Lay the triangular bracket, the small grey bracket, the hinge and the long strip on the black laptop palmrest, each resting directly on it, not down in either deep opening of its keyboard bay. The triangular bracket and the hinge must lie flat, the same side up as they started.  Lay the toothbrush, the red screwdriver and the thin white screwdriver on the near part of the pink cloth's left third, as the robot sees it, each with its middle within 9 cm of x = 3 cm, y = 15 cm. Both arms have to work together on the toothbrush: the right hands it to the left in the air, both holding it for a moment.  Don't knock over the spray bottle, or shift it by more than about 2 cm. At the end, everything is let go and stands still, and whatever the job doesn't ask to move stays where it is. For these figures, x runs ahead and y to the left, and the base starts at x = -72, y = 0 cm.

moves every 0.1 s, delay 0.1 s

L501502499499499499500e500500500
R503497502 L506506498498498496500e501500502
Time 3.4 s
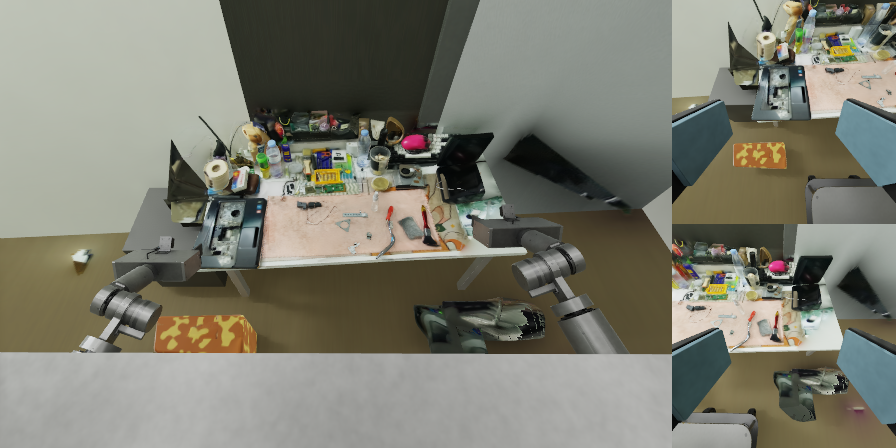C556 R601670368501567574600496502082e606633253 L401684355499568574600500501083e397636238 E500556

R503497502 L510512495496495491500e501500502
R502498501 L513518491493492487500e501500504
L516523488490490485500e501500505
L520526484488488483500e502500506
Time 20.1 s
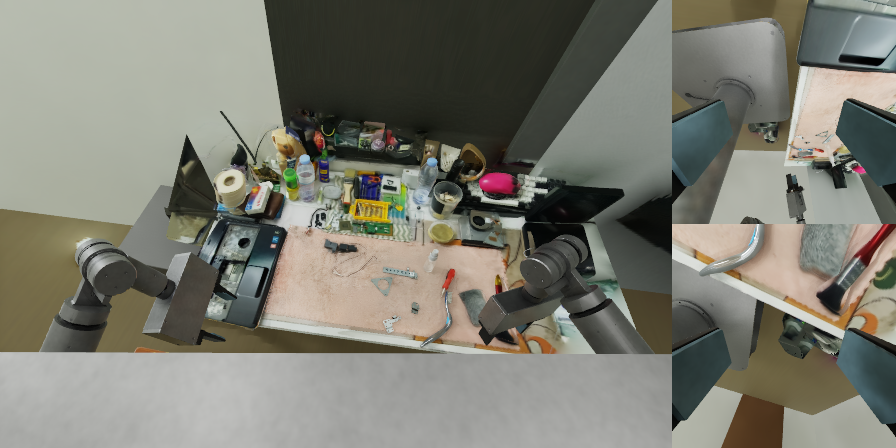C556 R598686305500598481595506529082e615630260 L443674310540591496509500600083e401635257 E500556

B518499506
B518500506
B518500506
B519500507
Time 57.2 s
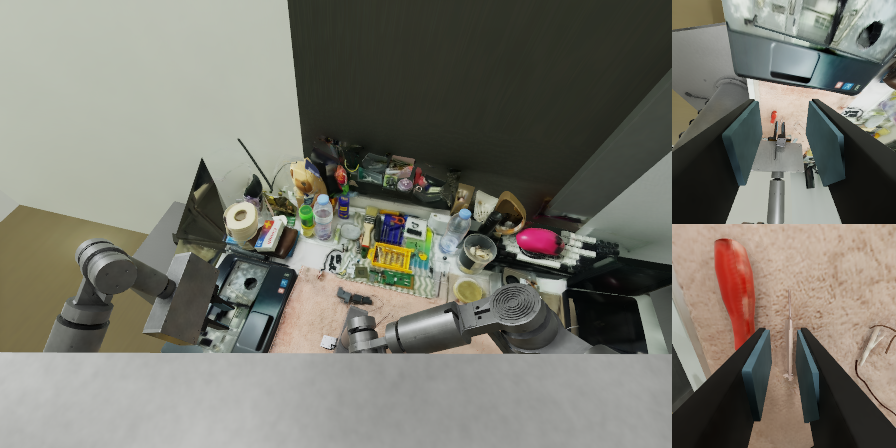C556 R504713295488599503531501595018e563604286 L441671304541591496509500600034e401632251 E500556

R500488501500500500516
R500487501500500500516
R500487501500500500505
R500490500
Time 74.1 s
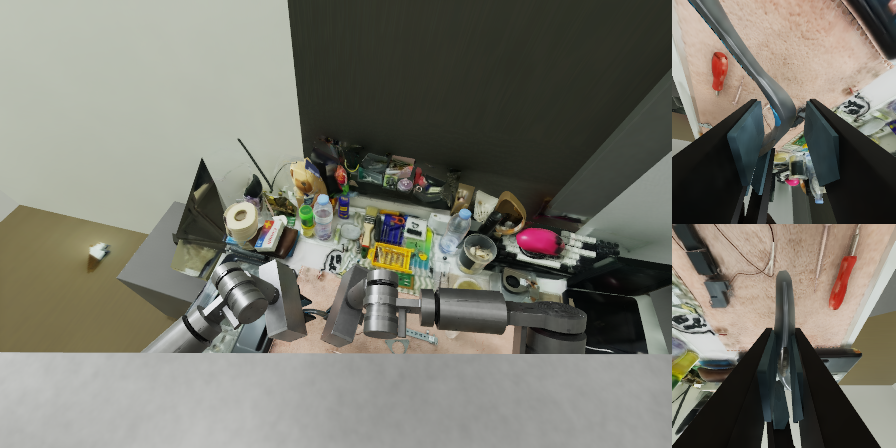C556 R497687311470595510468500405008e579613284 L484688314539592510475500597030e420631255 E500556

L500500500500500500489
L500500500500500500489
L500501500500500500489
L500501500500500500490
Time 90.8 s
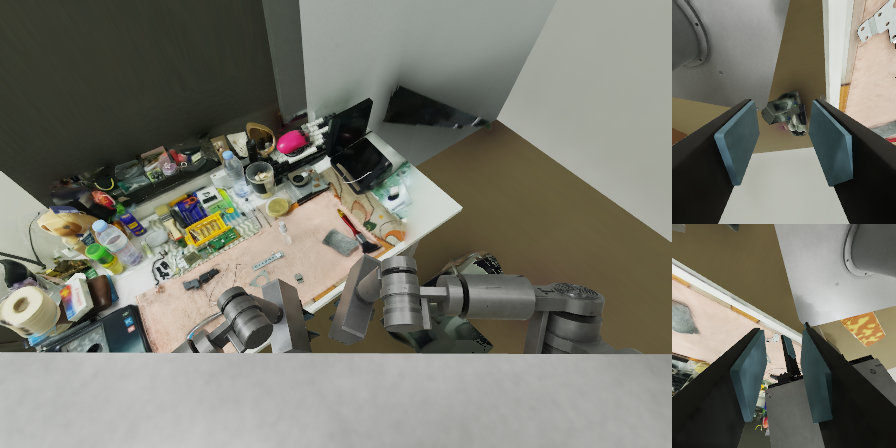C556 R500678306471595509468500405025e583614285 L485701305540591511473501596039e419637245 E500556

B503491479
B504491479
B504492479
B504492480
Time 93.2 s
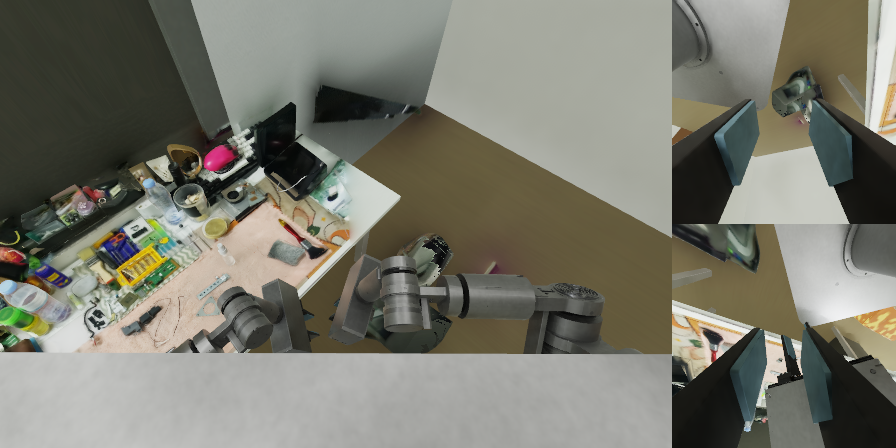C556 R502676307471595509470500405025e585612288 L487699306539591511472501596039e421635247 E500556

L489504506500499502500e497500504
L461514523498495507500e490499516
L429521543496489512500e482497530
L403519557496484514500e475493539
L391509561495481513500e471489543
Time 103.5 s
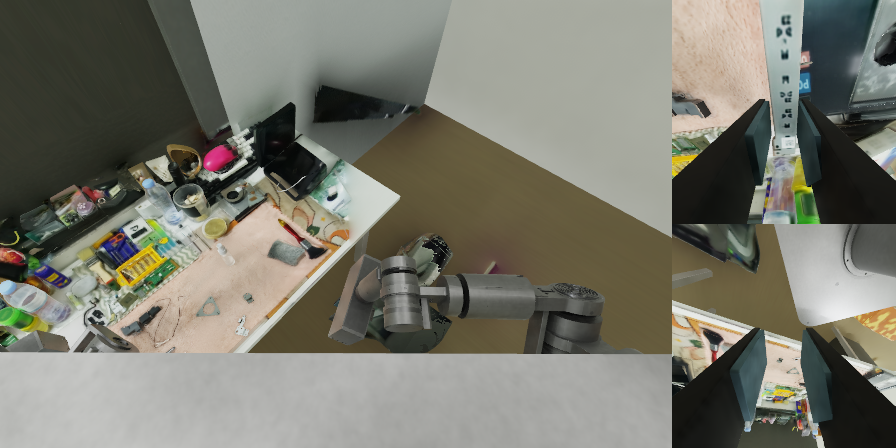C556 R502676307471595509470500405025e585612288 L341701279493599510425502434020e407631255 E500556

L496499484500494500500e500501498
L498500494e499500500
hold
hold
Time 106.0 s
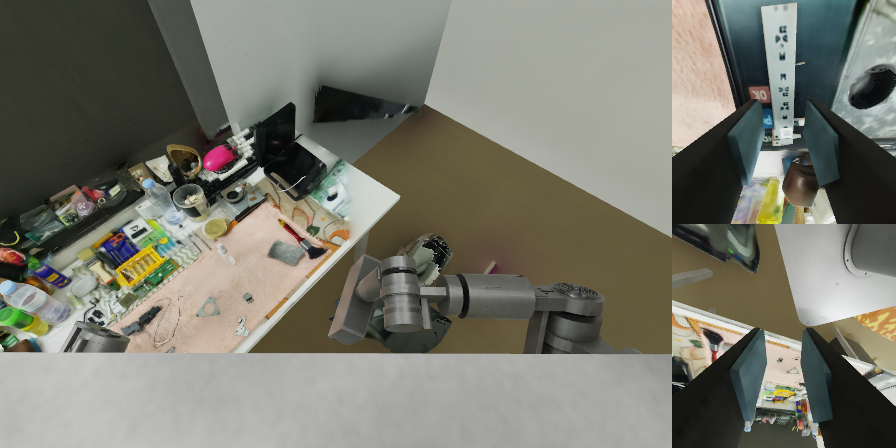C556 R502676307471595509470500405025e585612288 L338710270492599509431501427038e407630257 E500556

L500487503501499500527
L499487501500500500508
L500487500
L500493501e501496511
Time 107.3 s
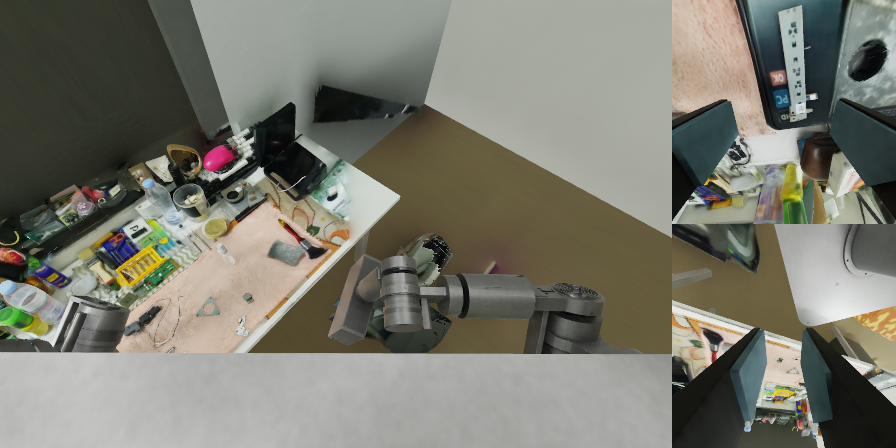C556 R502676307471595509470500405025e585612288 L340702276493599509419500441073e409628265 E500556

L527505539496535499500e509501498
L535505543496540499500e510501499
L541505545497543499500e511501499
L548505545497545499500e512500500
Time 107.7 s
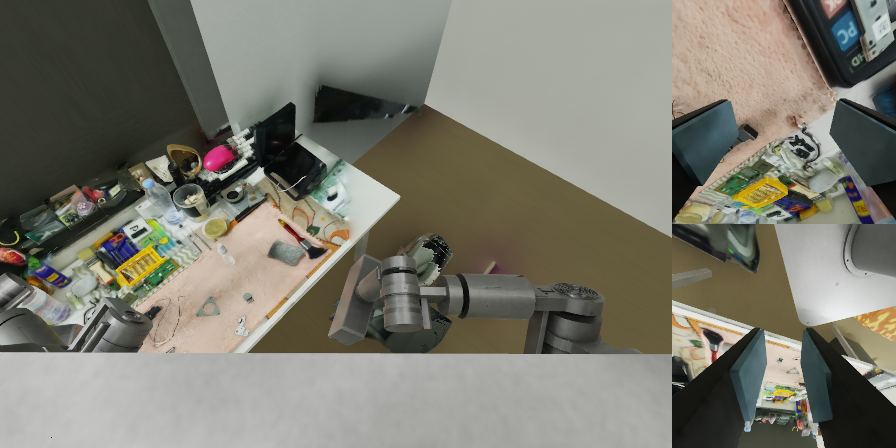C556 R502676307471595509470500405025e585612288 L353704294498600506400498494073e413628265 E500556

L553504543497546499500e513500500
L558502541497546499500e513500501
L560500537498545500500e514499501
L561499532499543500500e515499501
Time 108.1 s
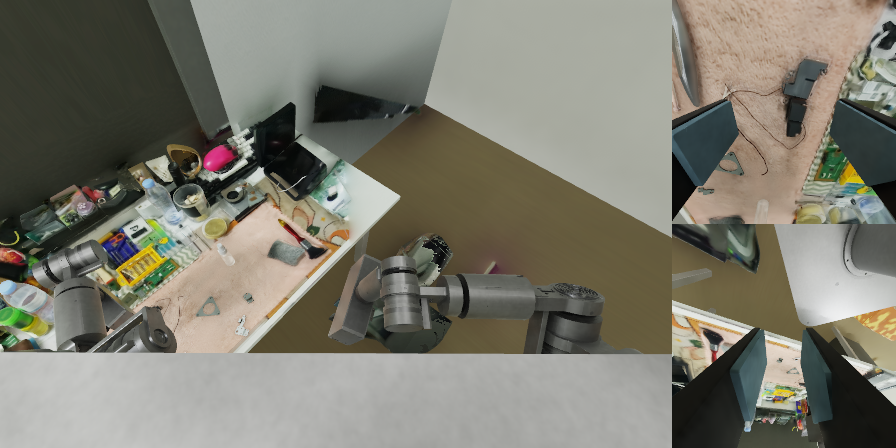C556 R502676307471595509470500405025e585612288 L377705313501600501421500561073e418627265 E500556

L559497527500540500500e514498501
L555496522500536500500e513498501
L548496517500531500500e511498502
L540496512500525500500e510498501
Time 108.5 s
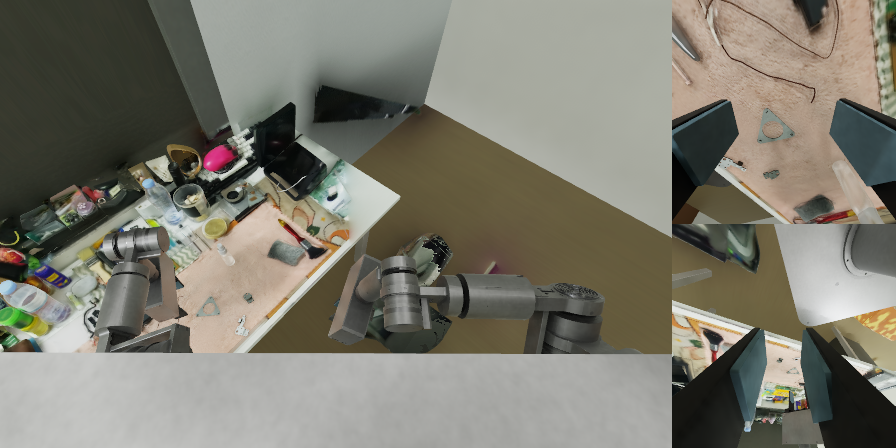C556 R502676307471595509470500405025e585612288 L402704325501600500469500595073e423627265 E500556

L529496508500518500500e507499500
L516498505501510500500e504500500
L506500502501503500500e502500499
hold
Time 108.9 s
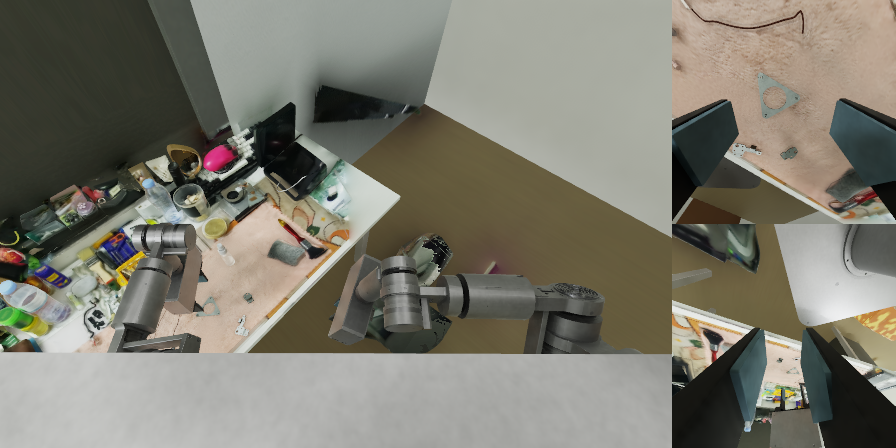C556 R502676307471595509470500405025e585612288 L412703328500600500492500600073e426626266 E500556

hold
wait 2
L501508501e496502500
L503527501e485505500
L501541497e478506499
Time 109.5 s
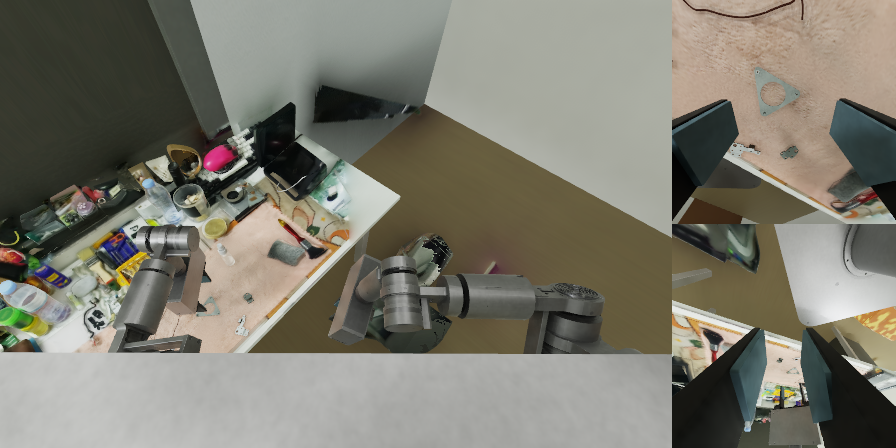C556 R502676307471595509470500405025e585612288 L414706328501600501493499600073e425627266 E500556

L498534493e482505499
L498514495e492502500
L499503498
hold
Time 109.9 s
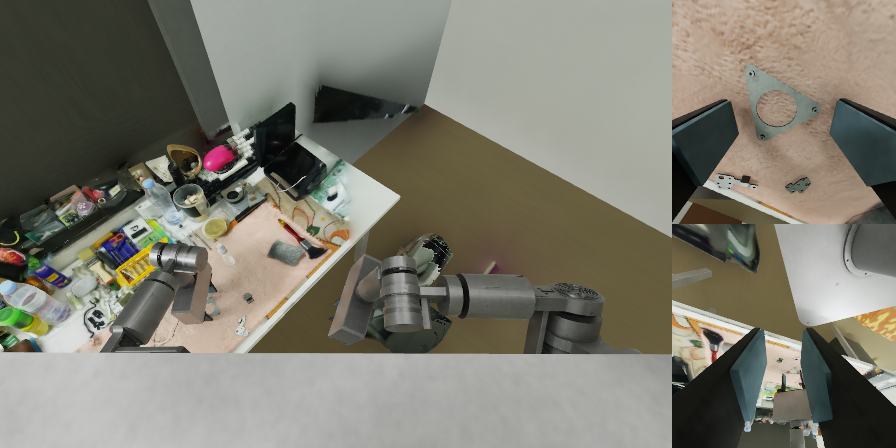C556 R502676307471595509470500405025e585612288 L414717326501600500493500600073e419628265 E500556

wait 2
L499500501499499501500
L498500502499498501500
L498500502
L499502500e488503499
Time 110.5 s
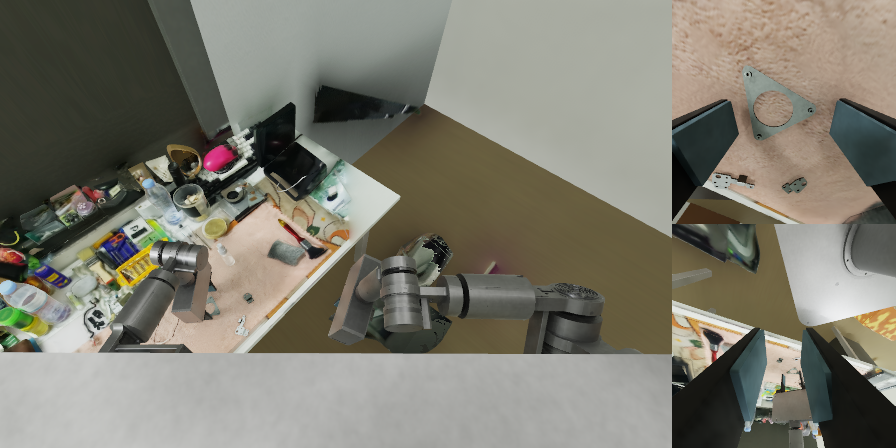C556 R502676307471595509470500405025e585612288 L414717327500600499492501600073e419628266 E500556

L500503500e485504498
L497503499
L498502500
L500502500
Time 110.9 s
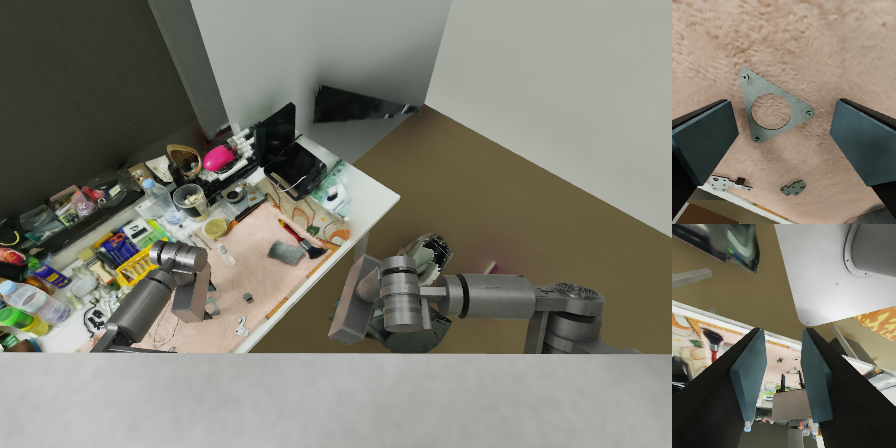C556 R502676307471595509470500405025e585612288 L413717327500600499491501600073e415629266 E500556

L500503500
L499503500e488502500
L499502499e486503499
L498502499
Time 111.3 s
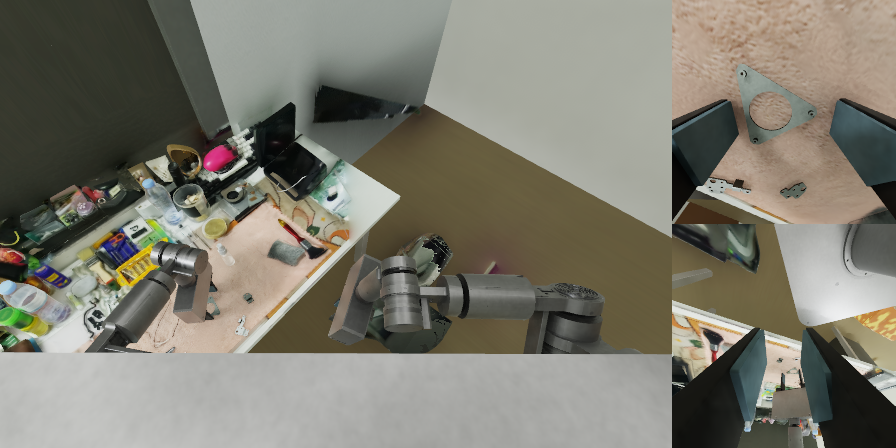C556 R502676307471595509470500405025e585612288 L414718327501600499491501600073e413629266 E500556

L499502500
hold
hold
hold
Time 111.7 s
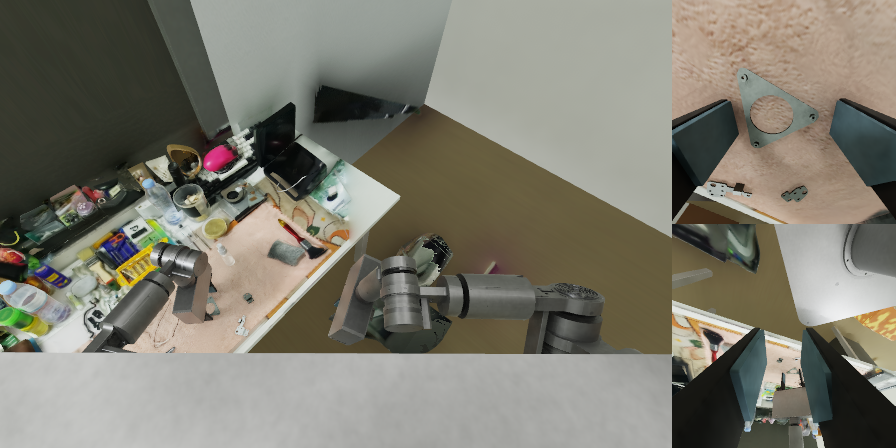C556 R502676307471595509470500405025e585612288 L413719327500600499491501600073e411629266 E500556

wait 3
L500501500
hold
L500502500
L500502500
L500502500e491501500
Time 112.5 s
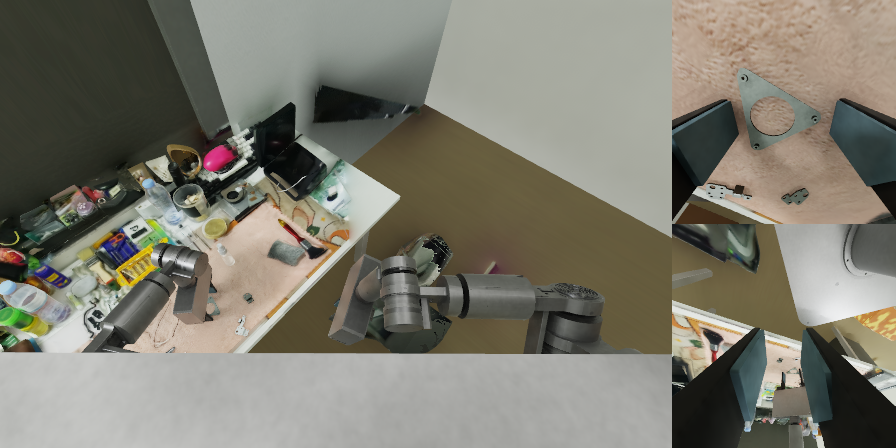C556 R502676307471595509470500405025e585612288 L413719327500600499491501600073e411629266 E500556

Le489501500
L499501500500500500495
L500501500500500500495
L500501500500500500493
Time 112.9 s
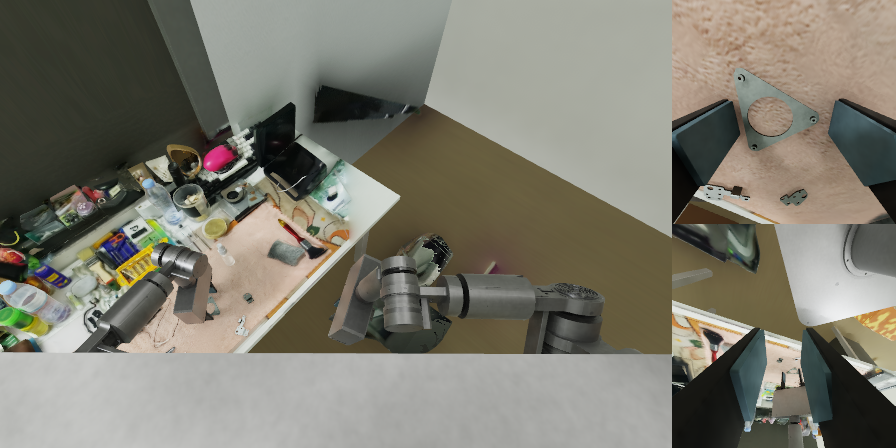C556 R502676307471595509470500405025e585612288 L413720327500600499491501600070e409629267 E500556

L500500500500500500493
L500500500500500500493
L500501500500500500493
L500501500500500500493
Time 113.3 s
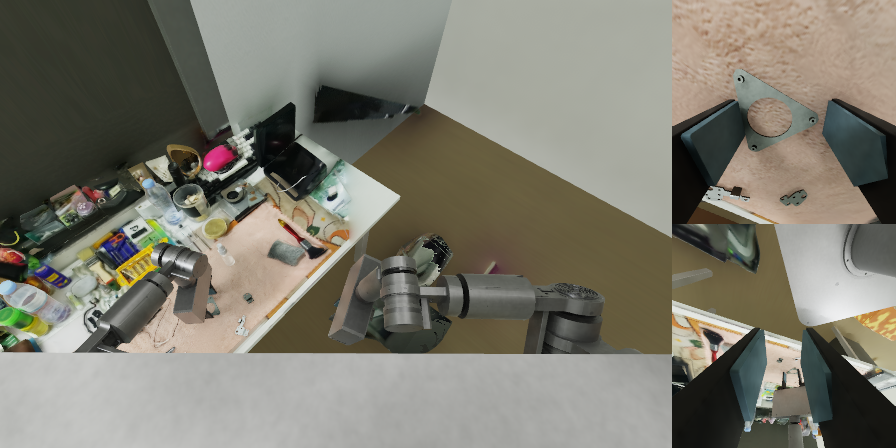C556 R502676307471595509470500405025e585612288 L413720327500600499491501600060e409629267 E500556

L500500500500500500493
L500500500500500500493
L500500500500500500493
L500500500500500500495
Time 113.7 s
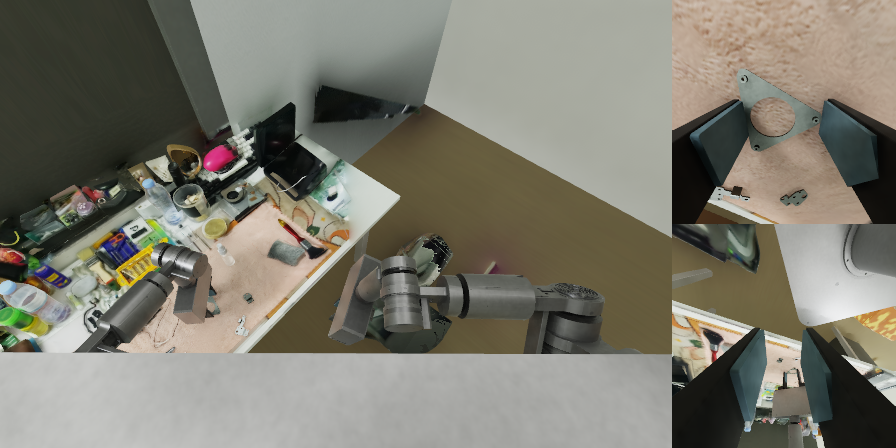C556 R502676307471595509470500405025e585612288 L413720327500600499491501600055e409629267 E500556

L500500500500500500495
L500501500500500500506
hold
hold
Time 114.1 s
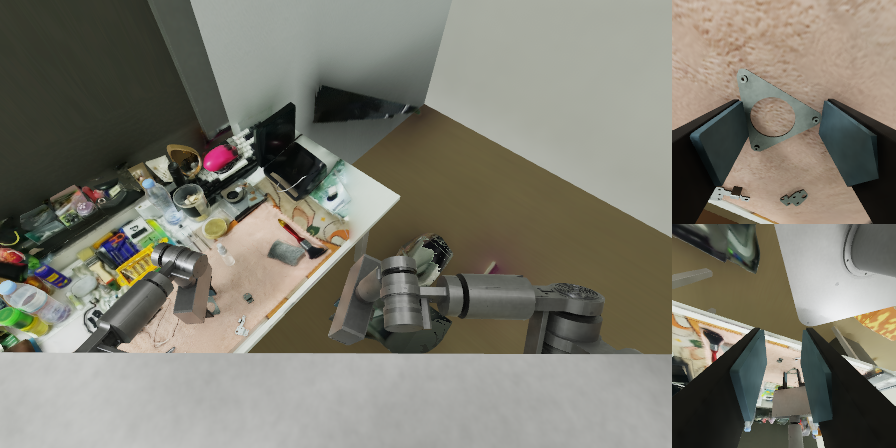C556 R502676307471595509470500405025e585612288 L413720327500600499491501600055e409629267 E500556

hold
L500495500
L500490500
L500488500
L500487500
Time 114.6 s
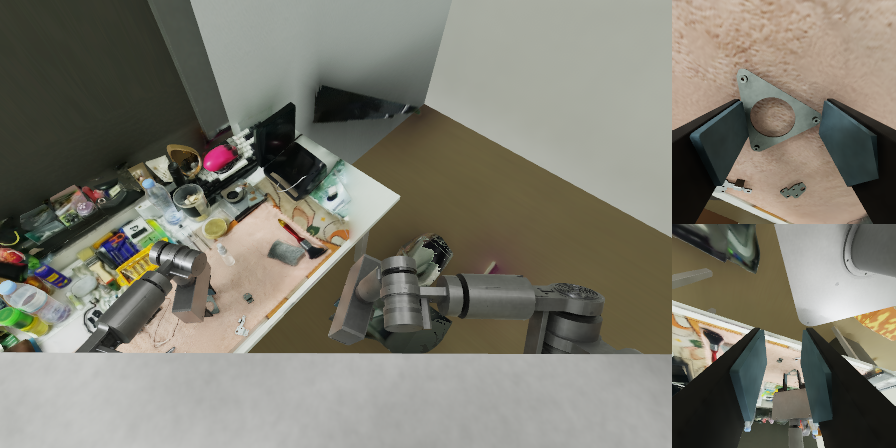C556 R502676307471595509470500405025e585612288 L413717327500600499490501600055e408630266 E500556

L500487500
L500488500e491502498
L501488501e490502498
L499487500
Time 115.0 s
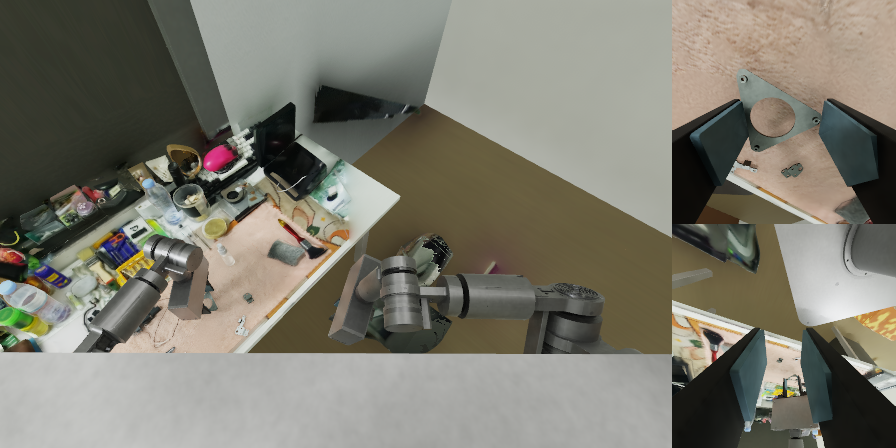C556 R502676307471595509470500405025e585612288 L413711327500600499491501600055e407630265 E500556

L500489500
L500495501
hold
hold
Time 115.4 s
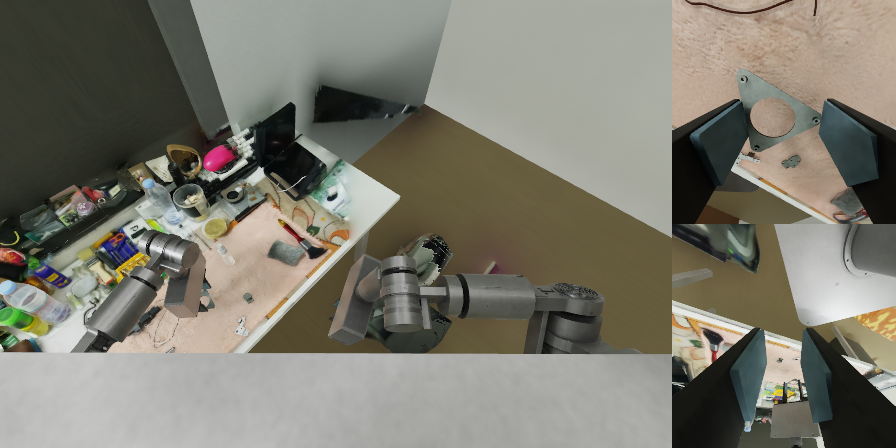C556 R502676307471595509470500405025e585612288 L413708327500600499491501600055e406630264 E500556

hold
L498500499500499500500e500501498
L495499500501495499500e500501497
L489498500501490498500e500501497
L483497499501485498500e501501496
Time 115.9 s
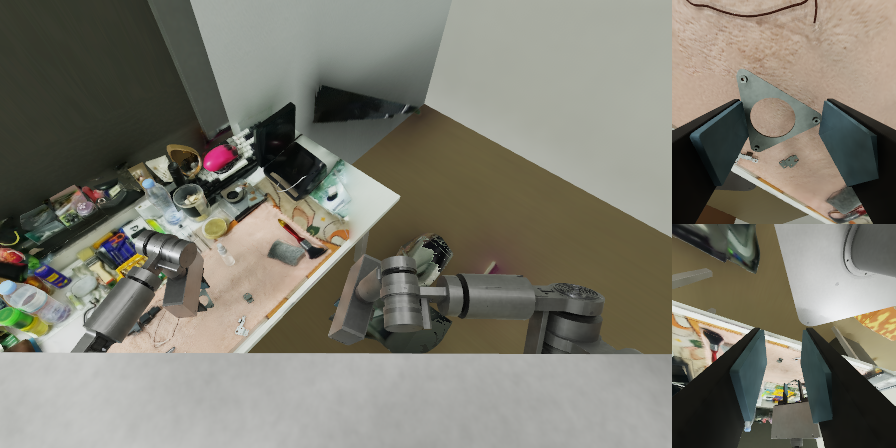C556 R502676307471595509470500405025e585612288 L412707327501600500488500599055e406630264 E500556

L478497498501480498500e501501495
L473497496501477497500e501501495
L468496493501474497500e503501494
L464497488501470497500e503502493
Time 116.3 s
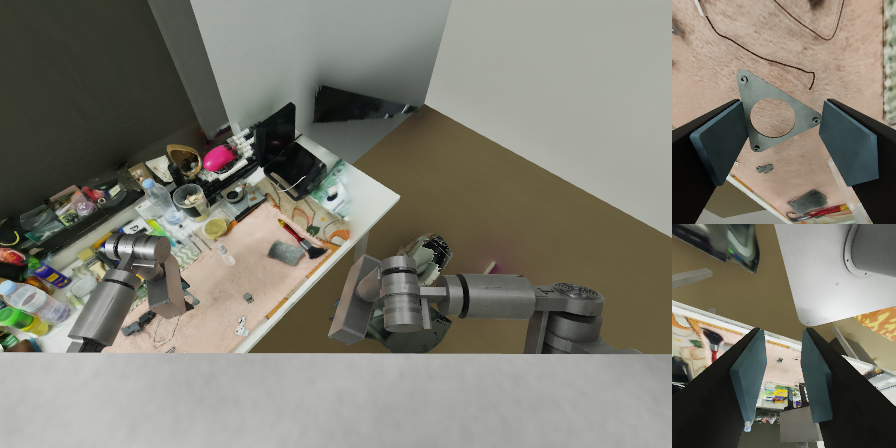C556 R502676307471595509470500405025e585612288 L400705326504600503455500589055e407631261 E500556

L462497483500468497500e504502491
L459497477500467497500e505501492
L458498471500465497500e506502490
L459499463499463498500e506502490
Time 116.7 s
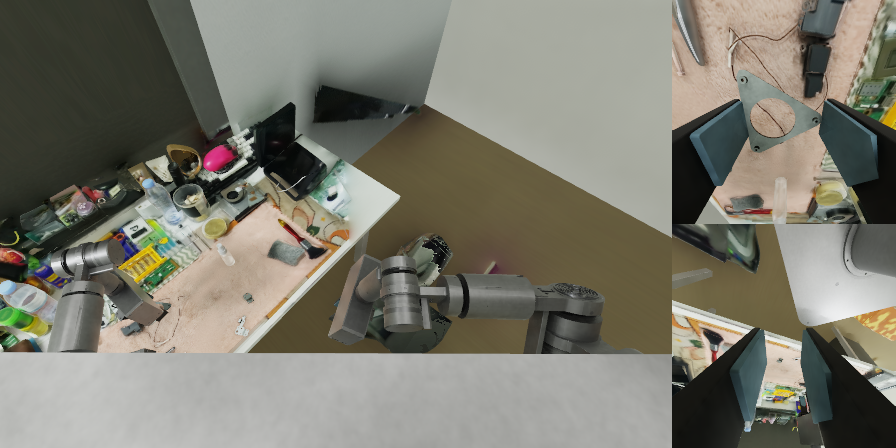C556 R502676307471595509470500405025e585612288 L383704317507600506418502557055e409632257 E500556

L460499458499463499500e508501490
L464499452499464499500e508501491
L469500448498465499500e509501492
L474500445497465499500e508500493
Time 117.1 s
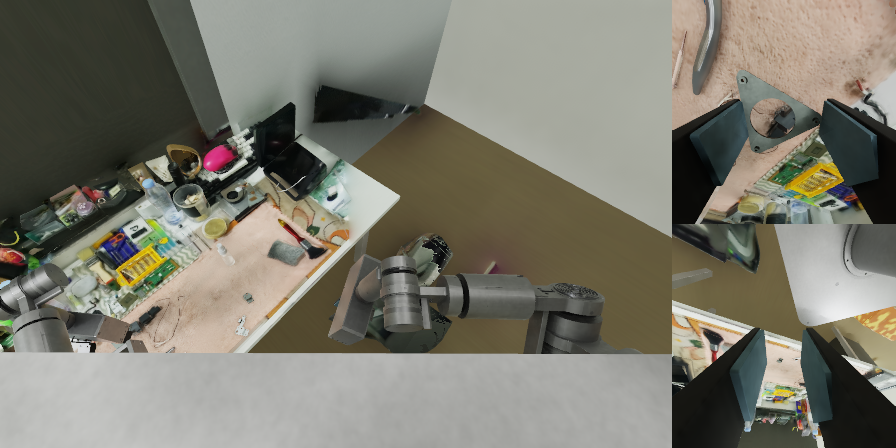C556 R502676307471595509470500405025e585612288 L367703301505600508401504510055e412632254 E500556

L479498444497467500500e508500493
L484498444497470500500e509500494
L489498447497472500500e508500496
L494497452497475501500e508500496
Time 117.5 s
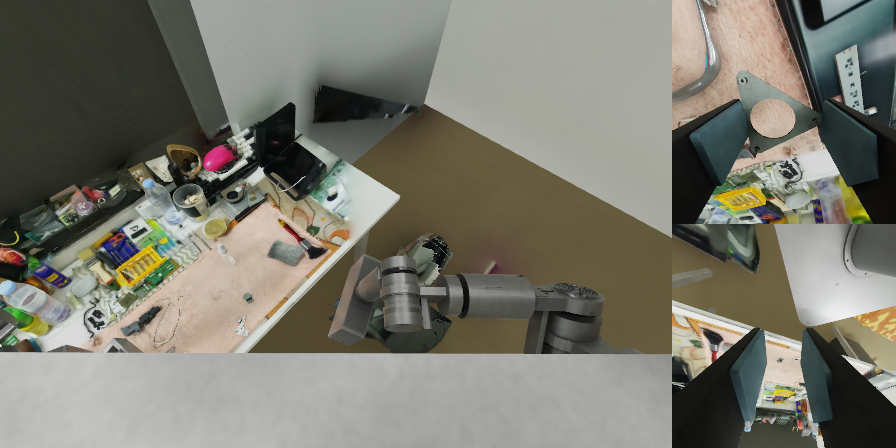C556 R502676307471595509470500405025e585612288 L357702274502600505411504455055e416632250 E500556

L498497459497479501500e507500497
L500498466497483500500e505500498
L500498476498488500500e503500498
L500499487499494500500e502500499
